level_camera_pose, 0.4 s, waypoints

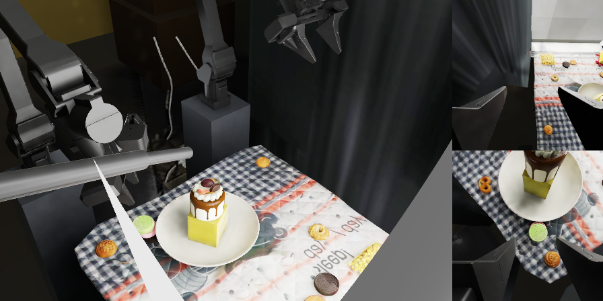R -172 531 588, 40 92 1, 4 0 -100, 54. L 191 360 795, 46 67 -59, -78 -2 -63, 70. Camera 637, 0 60 80, 100 0 0
R457633397540592501504500400054 L548590449546567441422498437070

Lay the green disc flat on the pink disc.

R455628398540591502504500400054 L548590449545567441422498437070
